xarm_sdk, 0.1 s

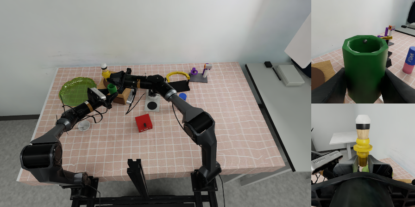R 389 131 351, 27 96 -5, 96 -27 -4, 19. L 388 140 248, 67 -72 -17, -72 -69 5, 39. Camera -158 -44 950, 55 -3 -83, -6 -100 0
right.set_servo_cartesian([389.2, 131.4, 350.6, -145.0, -86.2, 39.4])
right.set_gripper_position(160)
left.set_servo_cartesian([388.0, 140.1, 248.3, 163.5, -79.8, -30.1])
left.set_gripper_position(325)

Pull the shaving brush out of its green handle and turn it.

right.set_servo_cartesian([390.1, 130.4, 339.9, -151.2, -85.7, 45.5])
right.set_gripper_position(121)
left.set_servo_cartesian([387.8, 140.0, 247.7, 163.5, -79.8, -30.1])
left.set_gripper_position(225)
